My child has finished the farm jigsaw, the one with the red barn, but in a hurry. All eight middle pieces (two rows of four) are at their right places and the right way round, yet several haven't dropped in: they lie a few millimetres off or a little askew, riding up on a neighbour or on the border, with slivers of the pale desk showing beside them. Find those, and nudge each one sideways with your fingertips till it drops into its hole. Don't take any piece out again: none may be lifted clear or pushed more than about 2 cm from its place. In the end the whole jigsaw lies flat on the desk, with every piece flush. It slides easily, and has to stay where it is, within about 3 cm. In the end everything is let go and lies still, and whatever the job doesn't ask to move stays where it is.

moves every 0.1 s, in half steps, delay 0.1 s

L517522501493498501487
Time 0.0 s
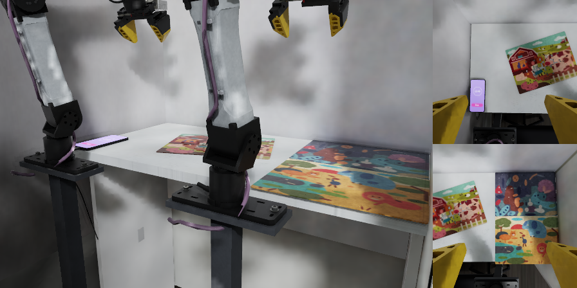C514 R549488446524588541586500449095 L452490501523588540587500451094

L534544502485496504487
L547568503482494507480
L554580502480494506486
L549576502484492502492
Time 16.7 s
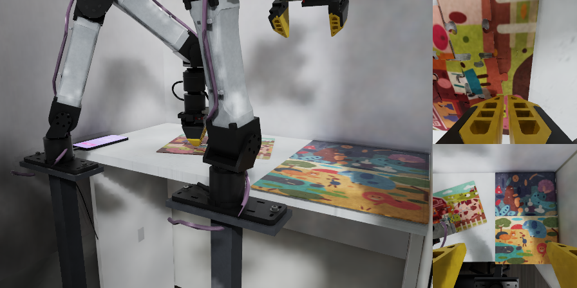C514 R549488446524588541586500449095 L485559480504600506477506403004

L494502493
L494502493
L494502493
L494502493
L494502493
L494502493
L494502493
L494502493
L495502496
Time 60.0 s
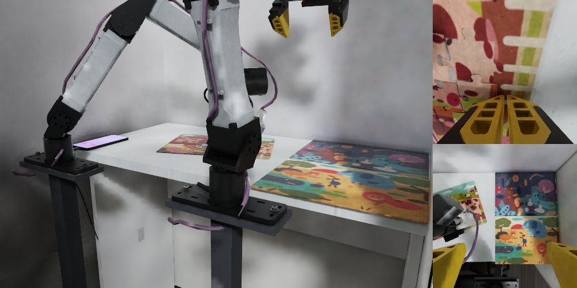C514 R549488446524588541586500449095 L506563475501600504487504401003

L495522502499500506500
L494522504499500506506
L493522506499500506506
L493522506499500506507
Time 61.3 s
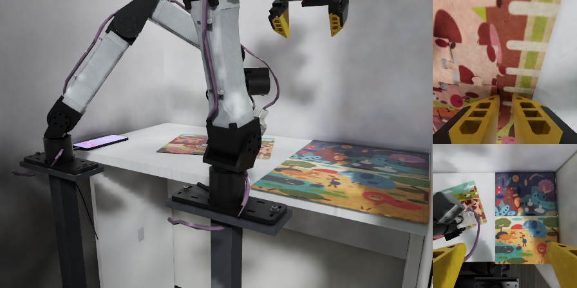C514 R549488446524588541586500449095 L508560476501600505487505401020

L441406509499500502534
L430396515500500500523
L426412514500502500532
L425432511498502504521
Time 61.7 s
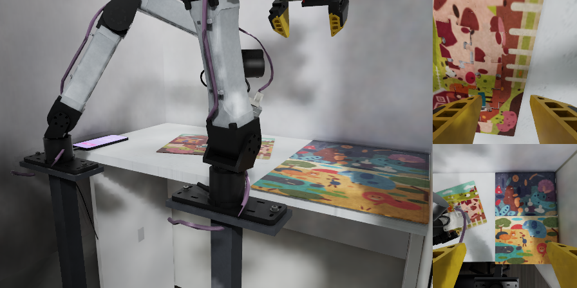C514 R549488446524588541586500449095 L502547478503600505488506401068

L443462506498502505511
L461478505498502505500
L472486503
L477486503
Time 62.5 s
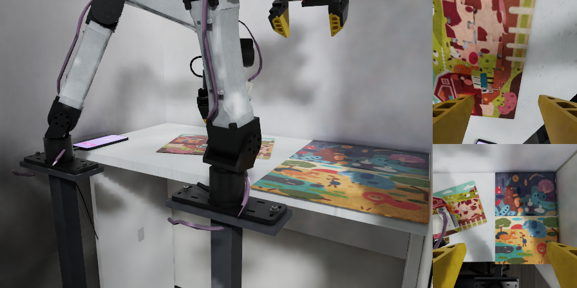C514 R549488446524588541586500449095 L497543478500600504487504401079

L488486503
L488486501
L488486501
L488486501
L488486501
L488486501
L490488502
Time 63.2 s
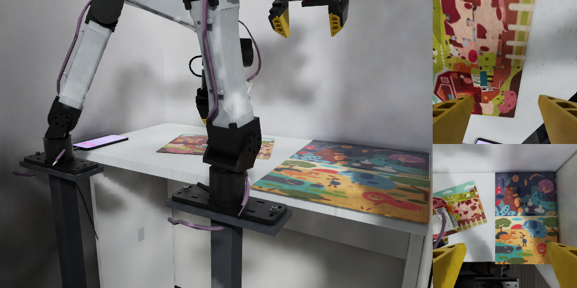C514 R549488446524588541586500449095 L496543478500600504487504401079

L494494504
L497500501
hold
hold
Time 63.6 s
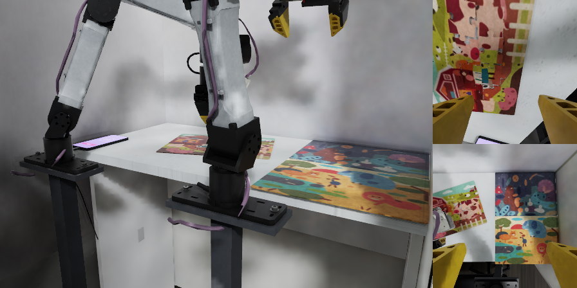C514 R549488446524588541586500449095 L495541478501600504487504401079

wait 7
L481480505500490489508
L464456508501482477508
R485510515497500503489 L451432513504474467512
R470520533490498507489 L461412520506470457508
R468524534490498509493 L479430517505476463505
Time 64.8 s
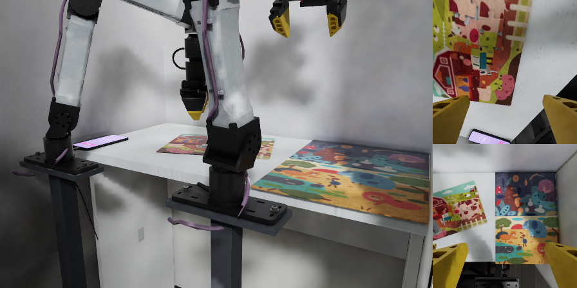C514 R547488448523588541587500450085 L485534479510599505496505400094

R465536539487502510488 L480448515504476467500
R463542540485504509488 L477460514502478470500
R457546544486504507493 L469460515502476470500
R458556547485506509488 L470450518503478469500
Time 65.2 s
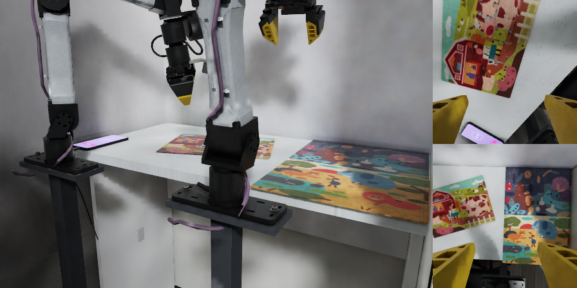C514 R539493455517591537589502454073 L478527481522597508508506401094

R464560548486508507488 L472448518504478467500
R462562551487508505493 L472454518503478469500
R474548539492506503500 L483466514502484475500
R477550538492506503488 L483466514502484475500
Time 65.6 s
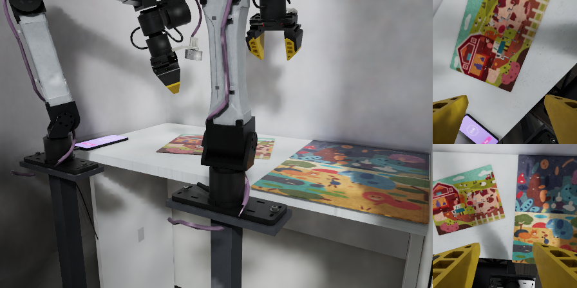C514 R533501462513594530589503454061 L471521482532594512518506402094

R476556540492506503488 L479466517501484472500
R467568546489504504493 L468462519502480470500
R473558536489504504500 L480466515503484473500
R478560534490504502488 L481466514503486473500
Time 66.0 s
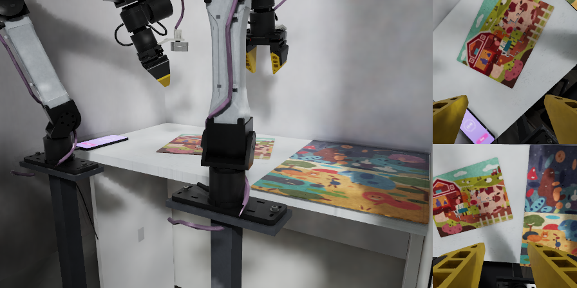C514 R527511469509596525589503454050 L463516484541590516529504404094

R478564534492504503488 L478470516503486473500
R471578535489502504494 L467468520502482470500
R476566529489502504500 L479470517505488474500
R479566528492502503488 L488472512506496481500
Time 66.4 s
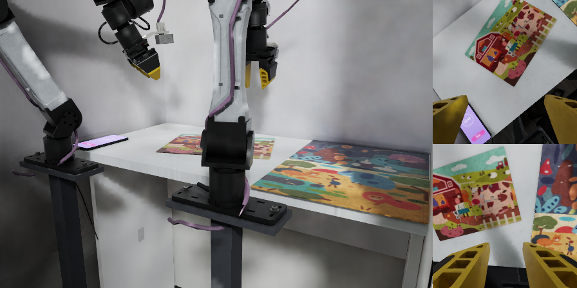C514 R523521473507598520589503454039 L455512486549585521539500408094

R479570528492502503488 L493480510503502488500
R475584528489500506493 L489484515503504493500
R477572523490500507500 L491486511502504495500
R480574520490500507488 L499484506505506493500
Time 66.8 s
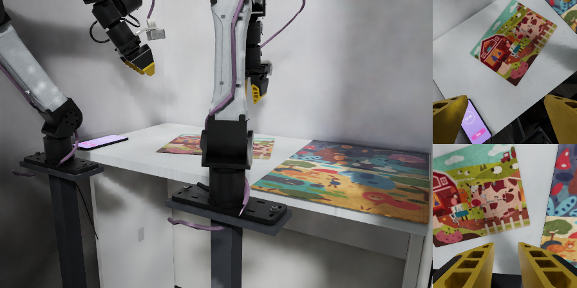C514 R520530477505599516589503454027 L453512487551584521541499409094

R479574517492500508488 L508484501505506493500
R477586518490498509493 L511482505505504493500
R477592514487498510491 L510484507505502493500
R481580509487498510492 L510484507505502493500
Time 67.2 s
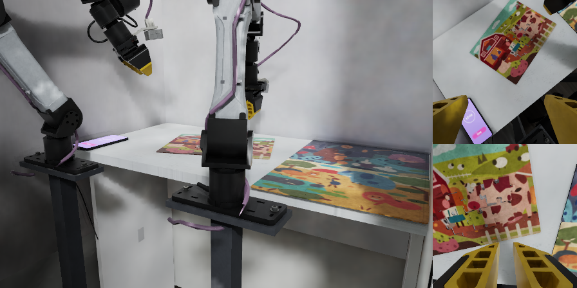C514 R518543480502599511589503454010 L452511487551584520539498408094

R484566506490498509500 L512484507505502493500
R488550503490498507500 L512484507505502493500
R487544499493498506500 L511484509505502493500
R489540495494498504500 L511484509505502493500
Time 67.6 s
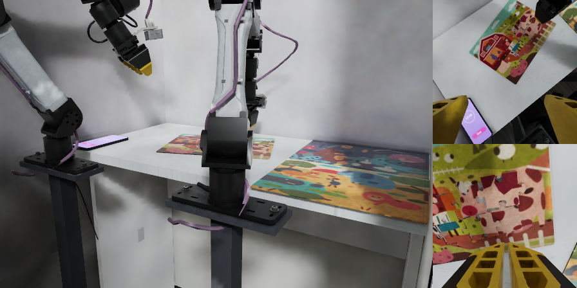C514 R517551482499600508589505454005 L452511487551584520539498408094

R490538493494498504500 L511484509505502493500
R491536492493498501500 L511484509505500493500
R491534492493498501500 L509484508505500493500
R491532490493498501500 L509484508507500494500
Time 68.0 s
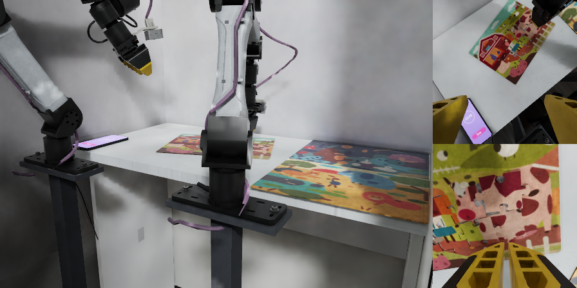C514 R517554482498600508589505454005 L452511487551584520539498408094

R491532490493498501500 L509484508507500494500
R491530490493498501500 L509484508507500494500
R490526487493498501500 L509486508507500494500
R490520487493498501500 L509486508504500495500
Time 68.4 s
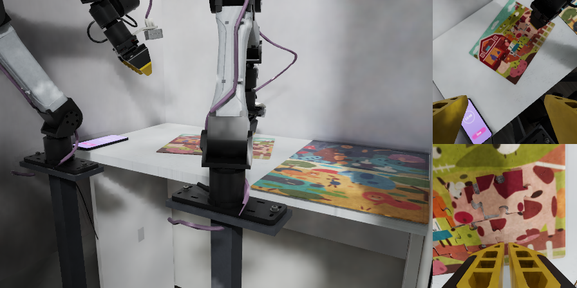C514 R517556483498600508589505454005 L452511486552583520539498408094

R490516487493498501500 L509486510504500495500
R490514487493498501500 L509486510504500495500
R490514487493498501500 L509486508504500495500
R490514487493498501500 L511486509504500495500
R490514487493498501500 L509486508504500495500
R491514485493498501500 L509486508504500495500
R492514488493500501500 L511486509504500495500
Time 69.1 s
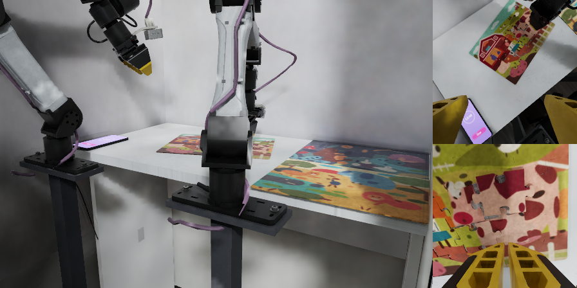C514 R517557482498600508589505455005 L452511486552583520539498408094

R496510489495500502500 L509486508504500495500
R499508493 L509486508504500495500
R499506493 L509486508504500495500
R499506493 L509486508504500495500
R499506493 L510486511504500495500
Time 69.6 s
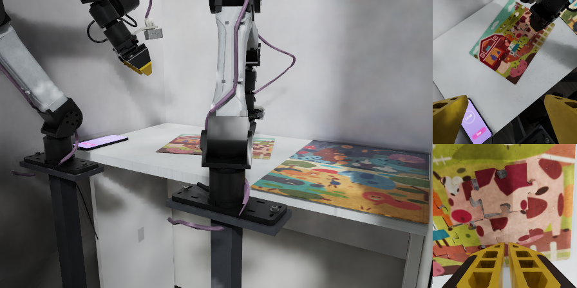C514 R516558482498600507589505455005 L452511486552583520539498408094

R499506493 L509488508504500495500
R498506495 L508494508
R498504495 L507496505
R500504496 L507498505
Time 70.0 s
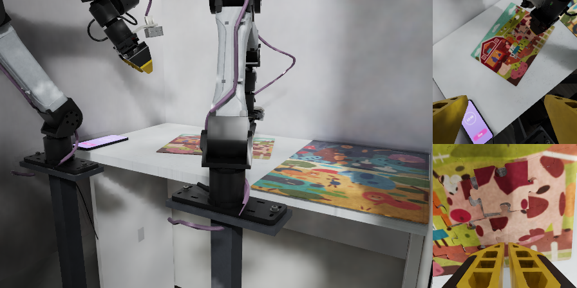C514 R516558482498600506589505455005 L452510487553582521539499408094

L505498504
L505498504
L505498504
L505498504
L505498504
L505498504
L503498503
hold
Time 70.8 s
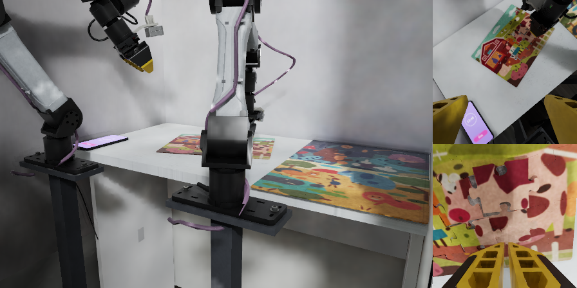C514 R516558481497600506589505455005 L453510487553582521538499408094

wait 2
R502508501498500499500
R502518501496500500500
R502526496493500501500
R502528496493500501500
R501520498496500500500
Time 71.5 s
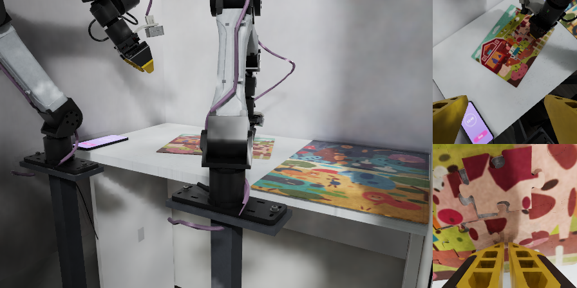C514 R516562480497600502589504455005 L453510488553582521538499408094

R501518498496500500500
R502522495493500501500
R503512499496500500500
R502504501500500500500
R502504501
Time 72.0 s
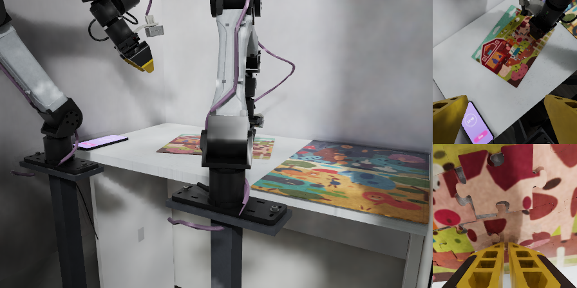C514 R516562480497600502589504455005 L453509488553582522538499408094

R502504501
R502504501
R502504501
R502504501
R502504501
R502504501
R502504501
R499504502
R499504502
R499504502
R502504501
R502504501
R497508503500500500506
R494512504500500500506
R494512504498500499509
R494512504499500497506
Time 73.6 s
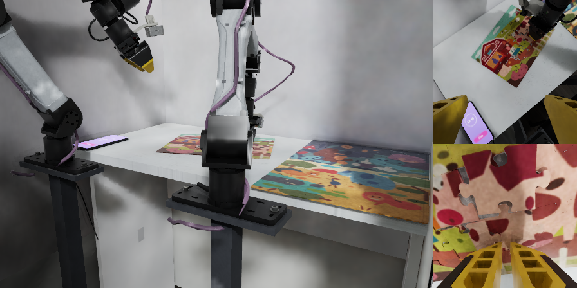C514 R515562481495600502589505455010 L453509488553582522538499408094

R493512506499500497509
R493512506497500497507
R494512504
R498512504
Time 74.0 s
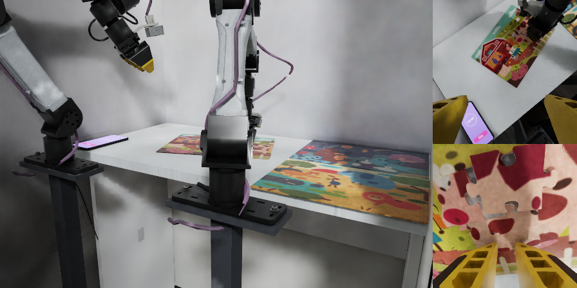C514 R514562481495600502589506455021 L453509488553582522538499408094

R499482502
R499452502
R518442519500490496492
R536434538504478495492
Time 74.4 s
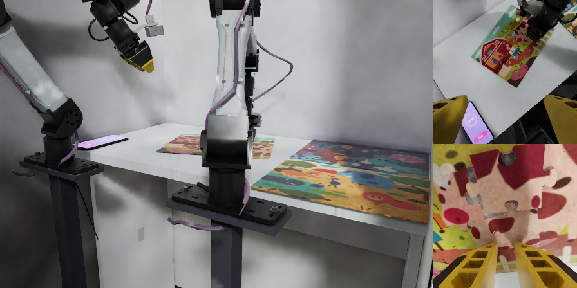C514 R514559482495600501589505455018 L453509488553582522538499408094

R556446553504470495489
R569464552502466495494
R560478537498470495500
R553486530498468495500
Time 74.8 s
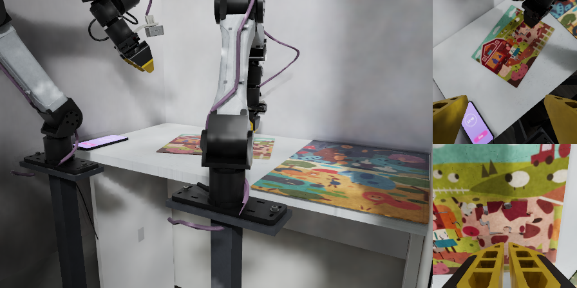C514 R522555492496600504594506467005 L453509488553582522538499408094

R543488526500470496500
R542490529502472496500
R535490524502476496500
R529494519502484496500
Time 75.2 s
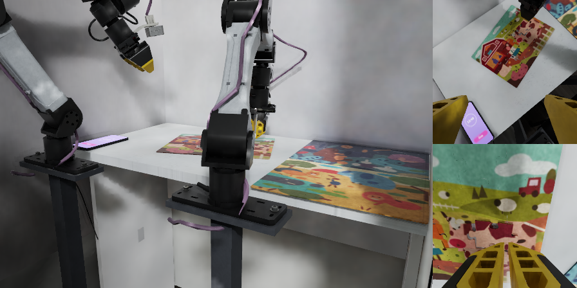C514 R528557496496600504598505479005 L453509488553582522538499408094

R522494514502490496500
R519494512502494496500
R519494512
R519492512
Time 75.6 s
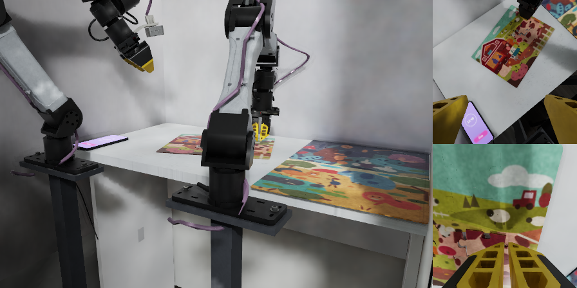C514 R530559497495600502598505482005 L453509488553582522538499408094

R517492512
R516494514504498495500
R513492515504498495500
R511488514504498495500
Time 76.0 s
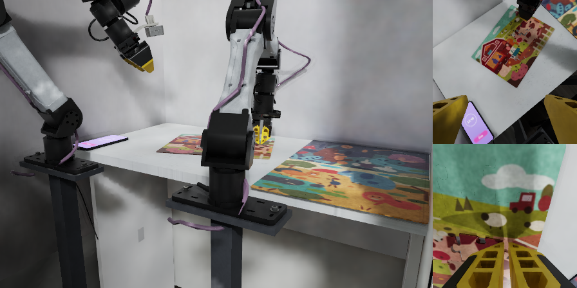C514 R530561497495600502598505483005 L453509488553582522538499408094

R512484512506498496500
R512482512506498496500
R510482511506500496500
R511482509
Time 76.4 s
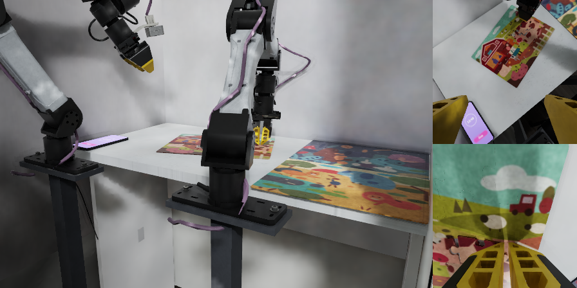C514 R531561498495600502598505483005 L453509488553582522538499408094

R511482509
R510484507
R510482507
R510484507
R510484507
R511482505
R511484505
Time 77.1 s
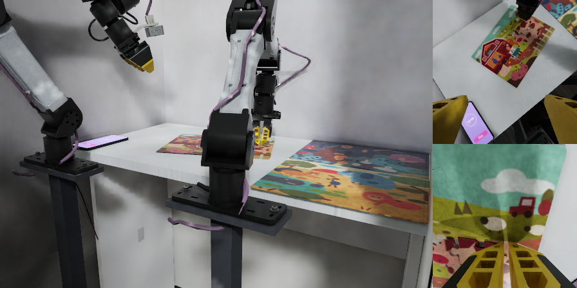C514 R531561498495600503598505483005 L453509488553582522538499408094

R509484504
R509482504
R509482504
R509478504
R509472504507500494500
R514472504507500494500
R516472503505500493500
R517472501505502493500
